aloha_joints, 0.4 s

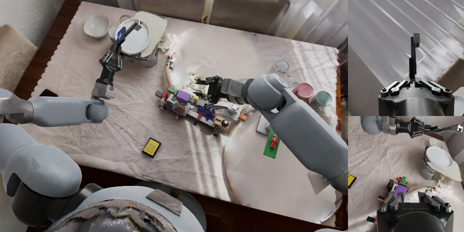R joints 13 56 -58 96 33 -21 -41, 482 96 256, 11 71 -70, 91 21 36, 32. L joints 44 -16 49 -94 -18 -16 -76, 533 467 255, 94 15 31, 32 -65 -69, 11. Camera 100 -12 1011, 31 16 -94, 46 -89 0
[0.766, -0.277, 0.851, -1.632, -0.311, -0.282, -1.326, 0.11, 0.226, 0.977, -1.016, 1.684, 0.575, -0.373, -0.721, 0.32]

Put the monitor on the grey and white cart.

[0.785, -0.273, 0.820, -1.630, -0.292, -0.269, -1.315, 0.00, 0.226, 0.977, -1.016, 1.684, 0.575, -0.373, -0.721, 0.32]
